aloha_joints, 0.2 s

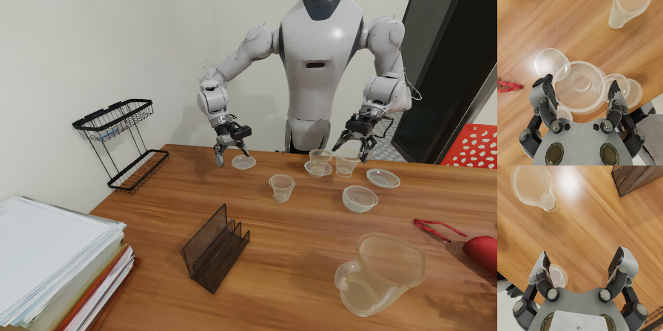R joints -65 -34 66 -104 -32 -22 60, 444 -250 139, 39 42 -82, 74 -67 1, 114. L joints 86 -63 -75 -130 60 -3 -79, 363 149 164, 47 -32 -82, -56 -83 1, 96. Camera 1023 -32 565, -78 -22 -58, -25 97 -4
[1.498, -1.107, -1.313, -2.270, 1.051, -0.051, -1.385, 0.79, -1.127, -0.591, 1.148, -1.823, -0.561, -0.377, 1.049, 0.94]

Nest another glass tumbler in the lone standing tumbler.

[1.353, -1.106, -1.169, -2.218, 1.060, 0.034, -1.394, 0.46, -1.127, -0.591, 1.148, -1.823, -0.561, -0.377, 1.050, 0.94]
